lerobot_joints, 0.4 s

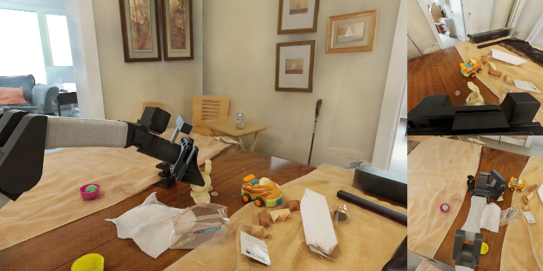R joints 15 146 132 -20 38 25, 650 84 95, 79 -43 -45, -49 -87 -2, 40. Camera 202 -449 424, 63 72 -28, 75 -66 0
{"j1.pos": 15.3, "j2.pos": 146.3, "j3.pos": 132.0, "j4.pos": -20.4, "j5.pos": 38.2, "j6.pos": 24.7, "grip.pos": 54}

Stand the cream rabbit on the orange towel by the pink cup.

{"j1.pos": 15.3, "j2.pos": 141.8, "j3.pos": 130.7, "j4.pos": -19.7, "j5.pos": 38.3, "j6.pos": 24.6, "grip.pos": 38}
